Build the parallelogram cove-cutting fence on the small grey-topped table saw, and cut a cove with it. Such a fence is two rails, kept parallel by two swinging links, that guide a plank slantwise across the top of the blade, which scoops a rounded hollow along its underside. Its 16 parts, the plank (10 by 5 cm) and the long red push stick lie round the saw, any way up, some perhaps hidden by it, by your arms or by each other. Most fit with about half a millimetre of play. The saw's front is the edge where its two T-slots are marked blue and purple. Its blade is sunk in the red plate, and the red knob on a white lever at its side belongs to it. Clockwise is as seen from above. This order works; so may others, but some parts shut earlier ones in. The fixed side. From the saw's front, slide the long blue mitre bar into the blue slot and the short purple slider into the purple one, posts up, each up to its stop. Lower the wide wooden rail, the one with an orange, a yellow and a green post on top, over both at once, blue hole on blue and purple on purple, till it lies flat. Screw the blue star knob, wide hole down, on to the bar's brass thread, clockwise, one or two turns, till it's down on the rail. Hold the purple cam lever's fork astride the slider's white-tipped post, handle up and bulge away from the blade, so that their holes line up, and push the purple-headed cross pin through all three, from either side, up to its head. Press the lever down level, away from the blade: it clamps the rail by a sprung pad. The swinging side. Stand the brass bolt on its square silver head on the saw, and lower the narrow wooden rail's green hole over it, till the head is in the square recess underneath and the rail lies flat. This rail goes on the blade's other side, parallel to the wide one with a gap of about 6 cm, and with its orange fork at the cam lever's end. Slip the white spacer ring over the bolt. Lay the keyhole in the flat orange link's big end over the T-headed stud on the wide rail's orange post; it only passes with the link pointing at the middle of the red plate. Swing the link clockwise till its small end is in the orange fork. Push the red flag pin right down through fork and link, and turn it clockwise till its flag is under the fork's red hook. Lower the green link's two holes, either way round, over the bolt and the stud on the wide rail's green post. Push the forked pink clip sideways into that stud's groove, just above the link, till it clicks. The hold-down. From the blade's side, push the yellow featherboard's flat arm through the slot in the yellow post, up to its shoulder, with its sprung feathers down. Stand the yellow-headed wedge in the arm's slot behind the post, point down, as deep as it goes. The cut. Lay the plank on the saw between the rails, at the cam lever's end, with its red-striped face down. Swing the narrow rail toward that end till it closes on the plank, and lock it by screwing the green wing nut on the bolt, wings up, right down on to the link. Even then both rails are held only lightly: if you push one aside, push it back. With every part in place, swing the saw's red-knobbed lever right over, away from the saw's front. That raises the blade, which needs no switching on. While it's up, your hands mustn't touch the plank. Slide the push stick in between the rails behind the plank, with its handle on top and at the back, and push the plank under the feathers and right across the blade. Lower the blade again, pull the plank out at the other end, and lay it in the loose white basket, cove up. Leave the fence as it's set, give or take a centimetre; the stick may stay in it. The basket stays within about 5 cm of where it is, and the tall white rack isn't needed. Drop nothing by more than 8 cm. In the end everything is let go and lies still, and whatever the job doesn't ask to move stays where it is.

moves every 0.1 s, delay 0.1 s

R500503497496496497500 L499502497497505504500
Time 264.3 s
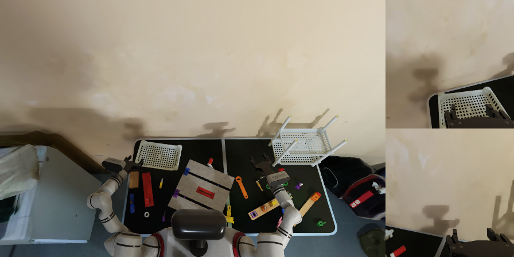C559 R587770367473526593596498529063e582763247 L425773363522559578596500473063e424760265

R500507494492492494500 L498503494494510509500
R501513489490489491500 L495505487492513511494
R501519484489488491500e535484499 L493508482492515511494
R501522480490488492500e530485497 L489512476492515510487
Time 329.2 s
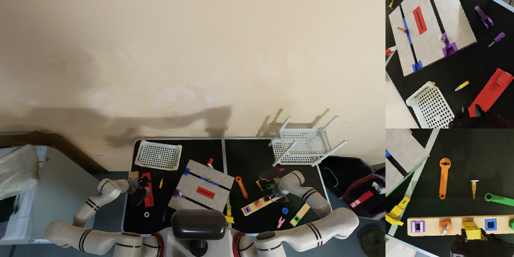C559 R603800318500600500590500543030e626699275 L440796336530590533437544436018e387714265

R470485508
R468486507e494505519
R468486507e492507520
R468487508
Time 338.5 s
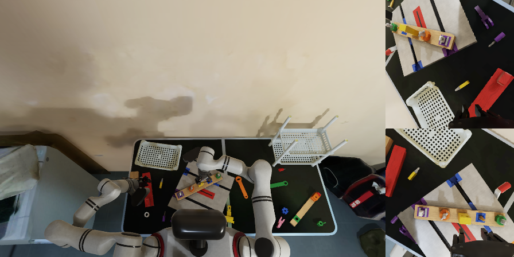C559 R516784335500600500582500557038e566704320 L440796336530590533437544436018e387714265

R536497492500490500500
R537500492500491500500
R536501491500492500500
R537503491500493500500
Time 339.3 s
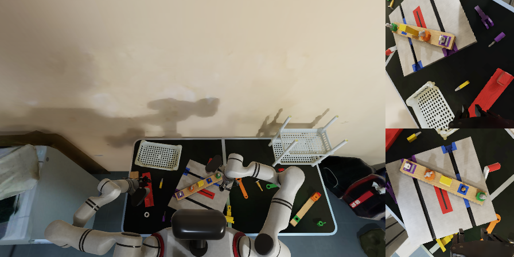C559 R544784328500600500563500578038e594703313 L440796336530590533437544436018e387714265

R537507491500495500500
R536507491500495500500
R535507491500495500500
R535507491500495500505
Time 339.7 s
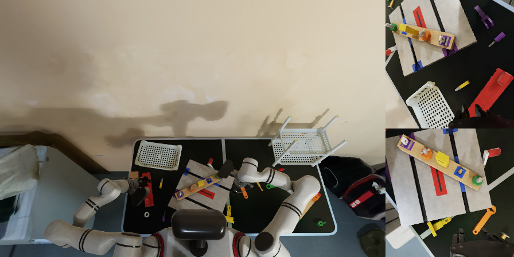C559 R558786325500600500555500584038e606705305 L440796336530590533437544436018e387714265

R536508491500495500505
R536508491500496500500
R535508491500496500500
R535509491500495500500
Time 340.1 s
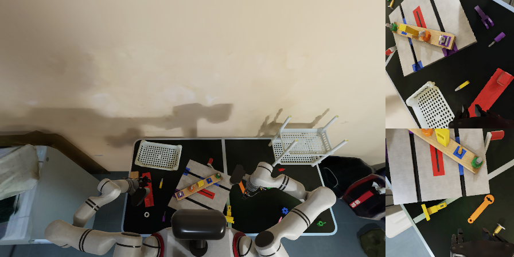C559 R572789321500600500547500588042e616704294 L440796336530590533437544436018e387714265

R535510490500495500500
R535510490500496500500
R535510490500496499500e513501470
R535510490500495499500e511502470
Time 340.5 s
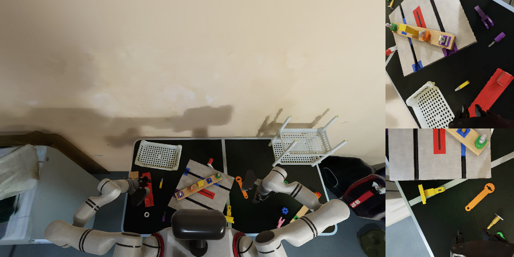C559 R585793318500600500538500592042e623703282 L440796336530590533437544436018e387714265

R535511489500495500500
R535511490500496500500
R536512490500496500500
R535512491500495500500
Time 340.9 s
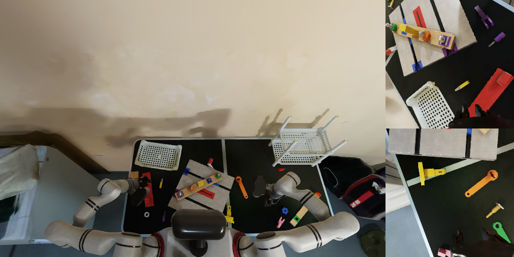C559 R599797315500600500529500596042e627702272 L440796336530590533437544436018e387714265

R534513490500495500500
R533513490500494500500
R533514489500494500500
R533514490500494500500
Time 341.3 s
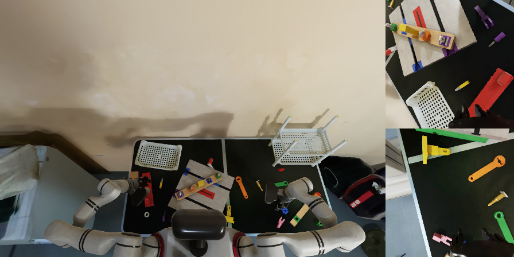C559 R612802311500600500518500598042e629702264 L440796336530590533437544436018e387714265

R532515490500494500500
R530518491500493500500
R527518491500492500500
R517513493500495500500
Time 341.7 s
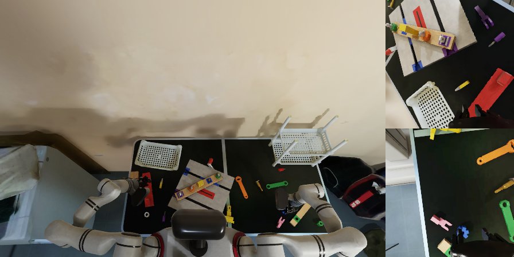C559 R626808308501600500506500600042e629704259 L440796336530590533437544436018e387714265

R512513495500495501500
R512514497500493501500
R511515495500494500500
R508512496500495500500
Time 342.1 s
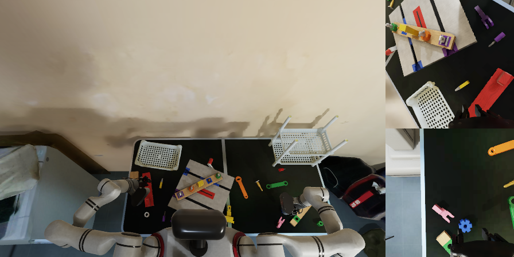C559 R631813307500600500496500600042e629707258 L440796336530590533437544436018e387714265

R506508497
R503507499500499500500
R501508500
R501509500500498500500
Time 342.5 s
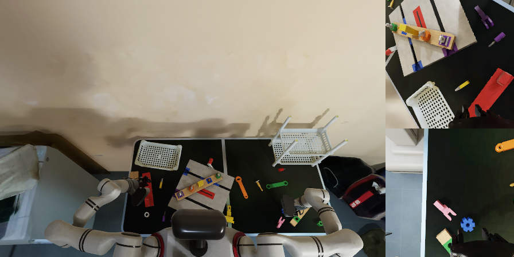C559 R633816306500600500492500600042e629709258 L440796336530590533437544436018e387714265

R501509500
R500509501500498500500e498511499
R501509501
R500506499
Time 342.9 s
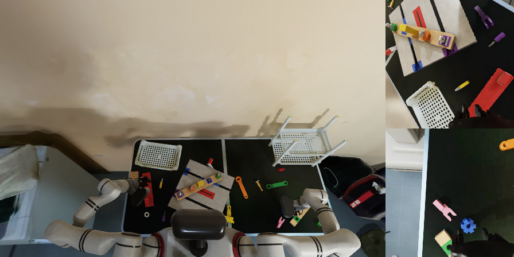C559 R633819306500600500489500599042e628712258 L440796336530590533437544436018e387714265

R500503498
hold
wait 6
R500508499
R500514499
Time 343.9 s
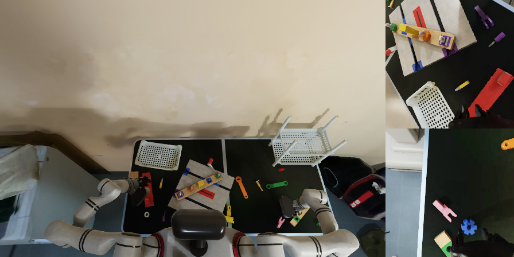C559 R633820306500600500489500599042e628714258 L440796336530590533437544436018e387714265

R499511500
R499509503501499500500
R500509503
R499510501
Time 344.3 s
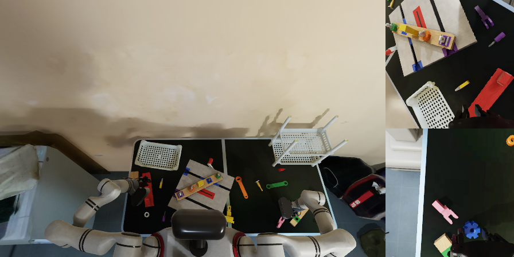C559 R634825305500600500489500599042e627717259 L440796336530590533437544436018e387714265

R499506502
R499505502
R500506502
R500508502
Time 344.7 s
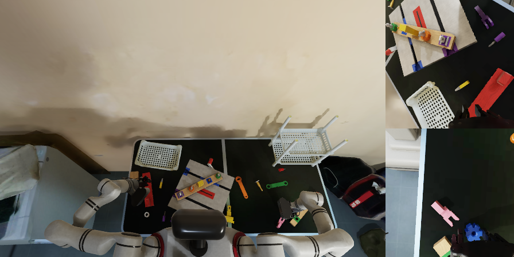C559 R633828305500600500489500599042e627719259 L440796336530590533437544436018e387714265

R500508502
R499504502
R499501502500499501460
R500500502500499500460
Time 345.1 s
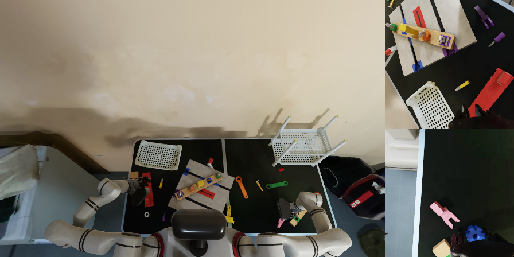C559 R633830305500600500489500599038e626720260 L440796336530590533437544436018e387714265

R499499502500500500466
R499499501500500500466
R499499501500500500466
hold
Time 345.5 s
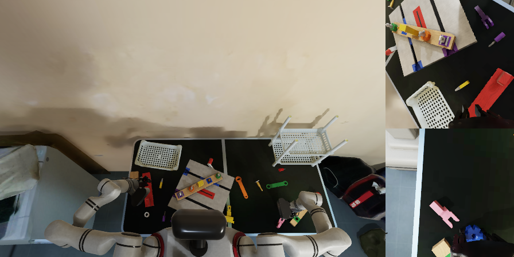C559 R634830306500600500489500599034e626720260 L440796336530590533437544436018e387714265

hold
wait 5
R500493500
R500486500
R501484500
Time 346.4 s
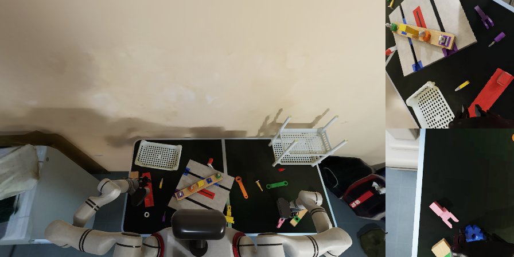C559 R633828306500600500488500599034e626719260 L440796336530590533437544436018e387714265

R502486499
R501492499500476500490
R501497499500453501490
R500500498500446501490
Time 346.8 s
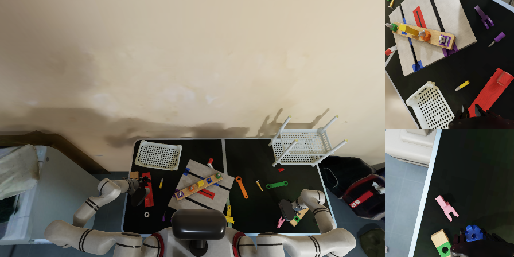C559 R633824306500600500463500593034e627716259 L440796336530590533437544436018e387714265

R501500500501446500490
R501500501501447500490
R501500500500447500490
R501500500500446500490
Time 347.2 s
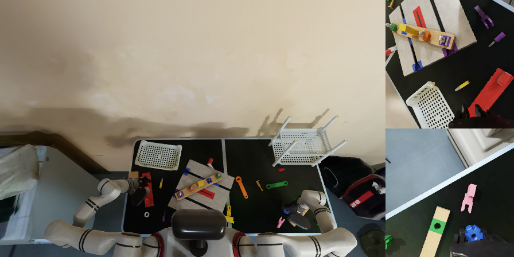C559 R633824305500600500407500536034e628715259 L440796336530590533437544436018e387714265

R501500502501446500490e499504498
R501500502501446500490e499505498
R500502498500447500490
R500502497499447501490
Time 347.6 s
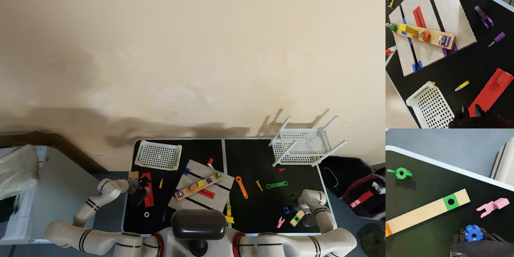C559 R633823306500600500411500455034e627715259 L440796336530590533437544436018e387714265

R500501499500446501490
R499500502500446500490
R500500501500446500490
R500499502501446500490
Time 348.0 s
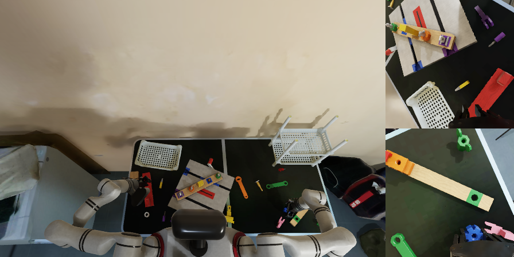C559 R633824305500600499473499404034e628715260 L440796336530590533437544436018e387714265

R501500501501447500490
R500500500500446500490
R500500500500446500490
R499499502501462500490e499504498
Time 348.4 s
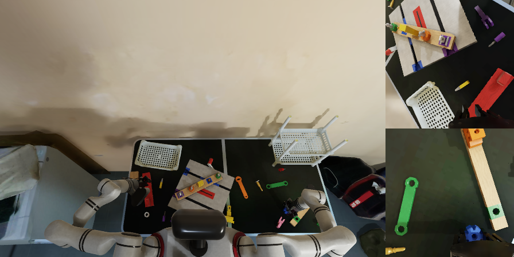C559 R633824305500600499553499415034e628715260 L440796336530590533437544436018e387714265

R498499502500479500490e499504498
R494499500499483500490
R490497502500482501490
R487495506501481501490
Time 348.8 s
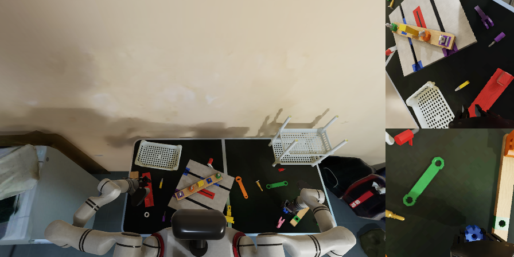C559 R632823306500600500580500440034e628715260 L440796336530590533437544436018e387714265

R486494506500481500490
R482492507500481500490
R480491508500481500490
R478490509500481499490
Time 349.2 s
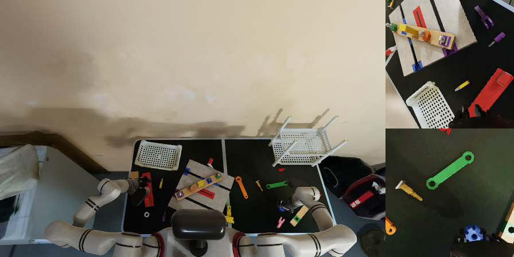C559 R625820309499600500593500464034e628713262 L440796336530590533437544436018e387714265

R477490510500481499490
R474489511500481500490
R473488511500481500490
R471487513501481500490
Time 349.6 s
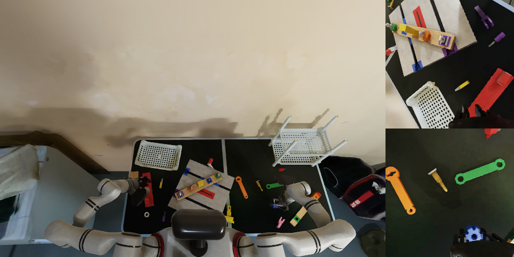C559 R614816312500600499599500490034e627712266 L440796336530590533437544436018e387714265

R471487513501481500490
R470488512500482500490
R470488512500483500490
R468488513500483500490
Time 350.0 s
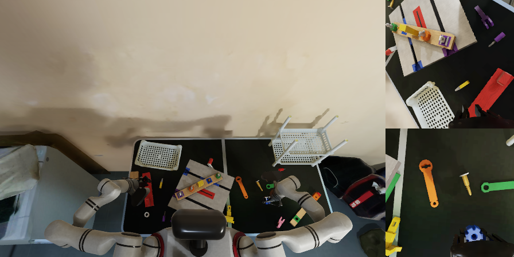C559 R603811316500600500599500516034e626711273 L440796336530590533437544436018e387714265

R468488513500483500490
R467488513500483500490
R467489512500483501490
R467489512500483501490
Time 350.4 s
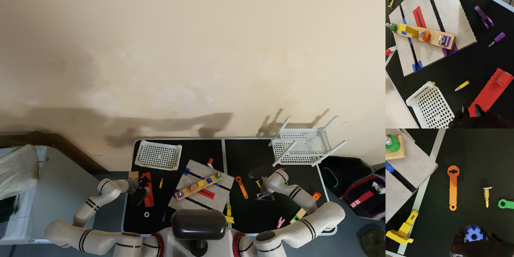C559 R590806321501600500592499539034e623711282 L440796336530590533437544436018e387714265

R467489512500484501490
R466489512500484500490
R466489512500484500490
R465489512500483501490
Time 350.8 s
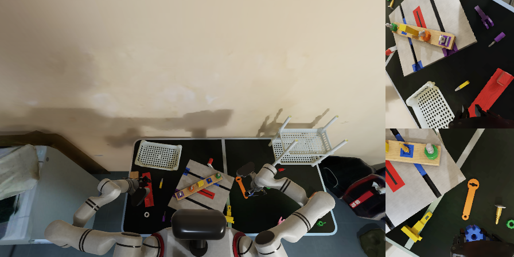C559 R578802325501600500581499559034e617711292 L440796336530590533437544436018e387714265

R466490512500484501490
R467491512500484500490
R466490512500484500490
R466490511500483501490
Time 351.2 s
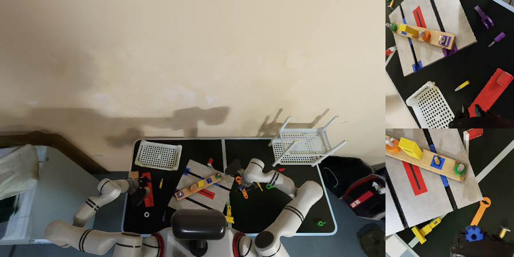C559 R565798330501600501565499576034e608711302 L440796336530590533437544436018e387714265

R466491511499482501490e474503521
R466492511499482500490e471503521
R464492511500482500490
R466492511500482500490
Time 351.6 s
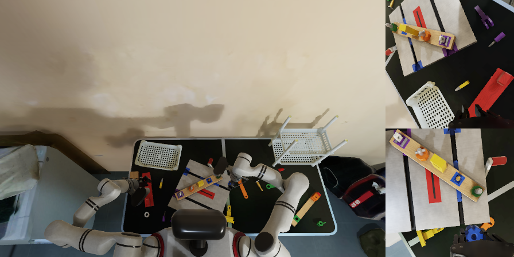C559 R552794334501600500544500590034e598711310 L440796336530590533437544436018e387714265

R468493511500481500490
R469495510500481501490
R470496508499481501490
R473498508499482500490
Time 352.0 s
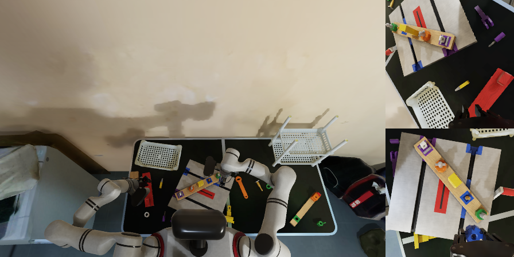C559 R540791339500600501518499598034e586710316 L440796336530590533437544436018e387714265

R474499507500481500490
R477501506500481500490
R479502506500481500490
R483504505500481500490
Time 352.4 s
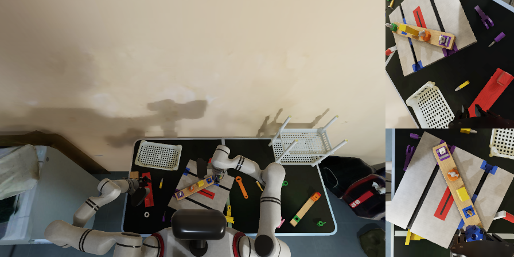C559 R531791341501600500493500600034e578709319 L440796336530590533437544436018e387714265

R485505504500481501490
R490508503500481501490
R492510502500482500490
R496507501499490500490
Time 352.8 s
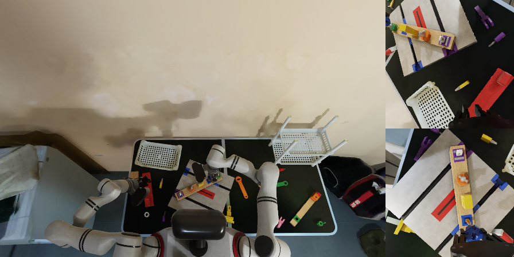C559 R526793343501600501462500593034e573709319 L440796336530590533437544436018e387714265

R497506500499497501490
R498507500
R498509499500499500490
R499509500
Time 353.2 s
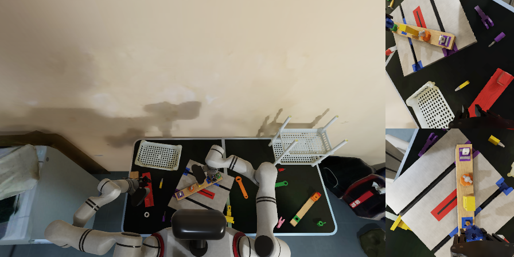C559 R525795343501600500457500590034e572711319 L440796336530590533437544436018e387714265

R499509500
R499507500
R499504499
R499502499
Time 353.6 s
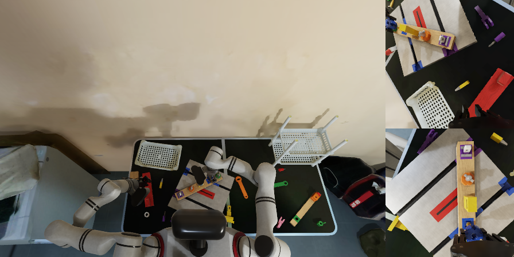C559 R525798343501600501456500590034e571712319 L440796336530590533437544436018e387714265

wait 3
R499503500
R498506500
R499508500
R499508500
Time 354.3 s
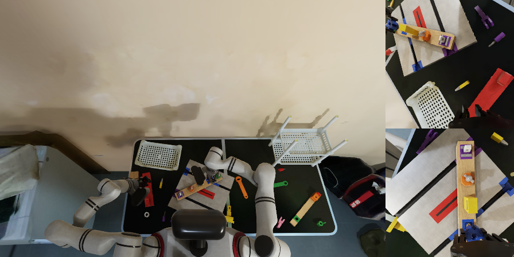C559 R525799343501600500456500590034e571713319 L440796336530590533437544436018e387714265

R500506500
R500506500
R500507500
R500506500
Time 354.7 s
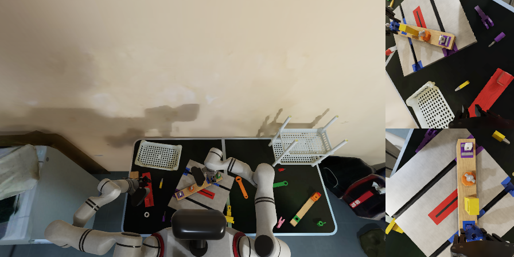C559 R525802343501600501456500590034e571714319 L440796336530590533437544436018e387714265

R500506499
R500507500
R500506500
R500505500
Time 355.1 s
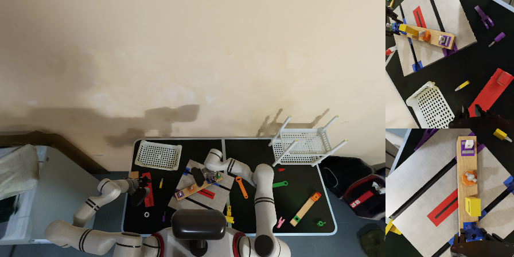C559 R525804343501600501456500590034e570715319 L440796336530590533437544436018e387714265

R500504500
R500504499
R500504499
R500504500
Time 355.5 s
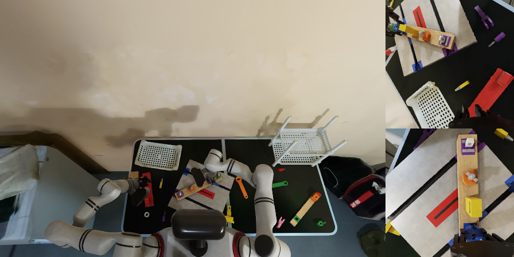C559 R525806343501600501456500590034e570716318 L440796336530590533437544436018e387714265

R500503500
hold
R500500500
hold
R500499500
hold
R500499500500523500490
R500500500500546500490
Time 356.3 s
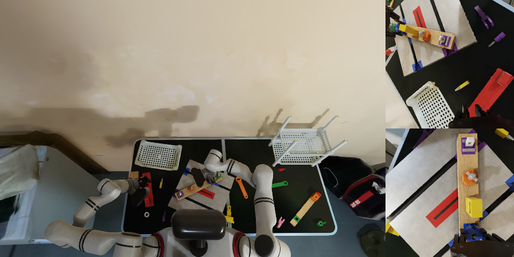C559 R525806344501600501463500593034e570717318 L440796336530590533437544436018e387714265

R500502500500553500490
R501504499500553500490
R501503499501553500490
R500501500501554500490
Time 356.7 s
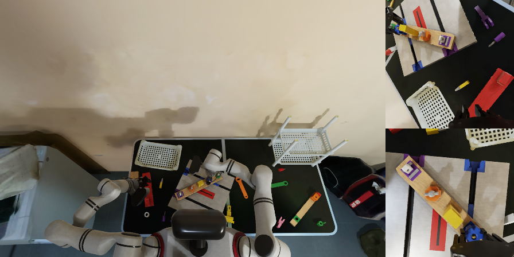C559 R525806343501600501539499592034e570718318 L440796336530590533437544436018e387714265

R501500500500553500490
R501500500500553500490
R501502500500553500490
R501504500500553500490
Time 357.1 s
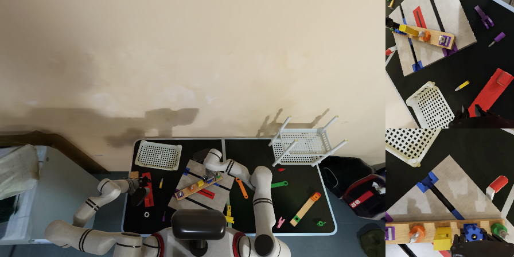C559 R525806344501600501594499535034e569720317 L440796336530590533437544436018e387714265

R501505500500553500490
R501503500501553500490
R502501500501554500490e500512495
R502499500500553500490e499512496
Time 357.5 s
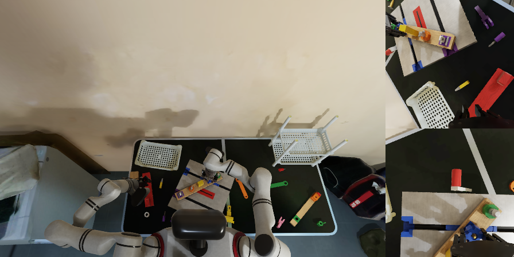C559 R524807343500600500590500456034e569723316 L440796336530590533437544436018e387714265

R502499500500553500490
R502501500500553500490
R502504500500553500490
R502505499500553500490
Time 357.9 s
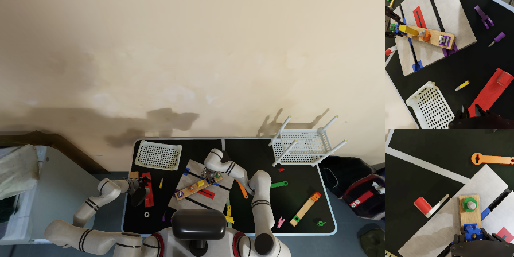C559 R524807344500600500530500405034e568727315 L440796336530590533437544436018e387714265

R502504499500553499490
R502502499500553499490
R502500499500553500490
R502500499500553500490
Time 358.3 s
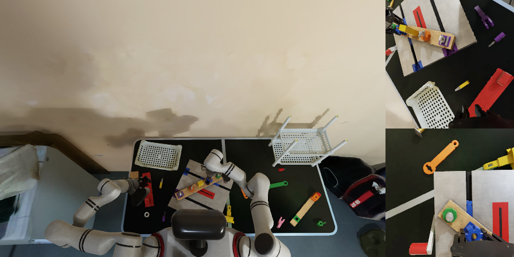C559 R524807344500600501452501412034e567731313 L440796336530590533437544436018e387714265

R501502499500553500490
R501504499500553500490
R501505498500553500490
R501503498500553500490
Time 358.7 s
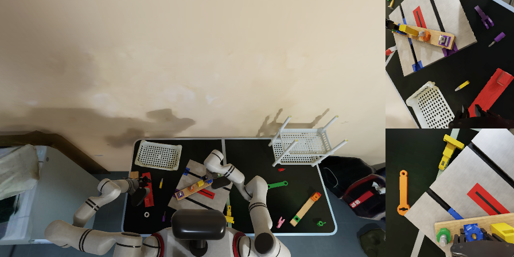C559 R525807344500600501403500474034e565735311 L440796336530590533437544436018e387714265

R501501499500553500490e496503498
R500499499500553500490e497500500
R500497499500553500490
R500497499500553500490
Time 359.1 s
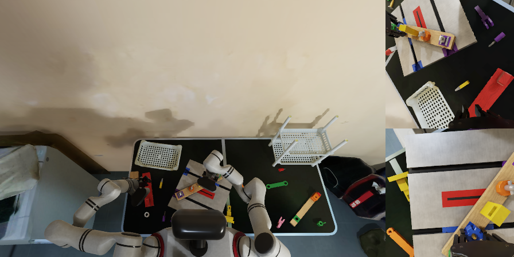C559 R525807344500600501415500553034e563737310 L440796336530590533437544436018e387714265

R500500499500553500490
R500501499500553501490
R500503499500553501490e498501499
R500504499500553500490e499500500
